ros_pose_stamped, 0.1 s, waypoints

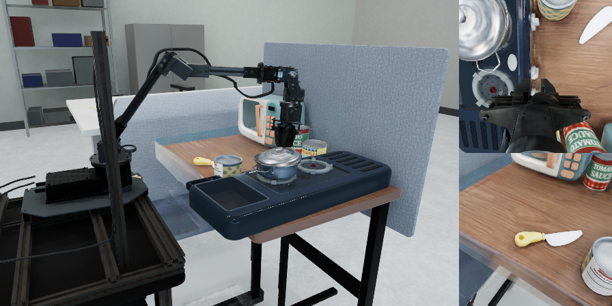R 386 -172 81, -12 -11 -99, -13 99 -9, 18. Camera -82 -849 331, 41 86 -32, 90 -43 0
pose: {position: {x: 0.3862, y: -0.1723, z: 0.0806}, orientation: {x: 0.062, y: -0.995, z: 0.050, w: 0.065}}
gripper: {position: 0.0177}

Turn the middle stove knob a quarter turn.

pose: {position: {x: 0.3906, y: -0.1674, z: 0.0770}, orientation: {x: 0.064, y: -0.993, z: 0.061, w: 0.072}}
gripper: {position: 0.0164}
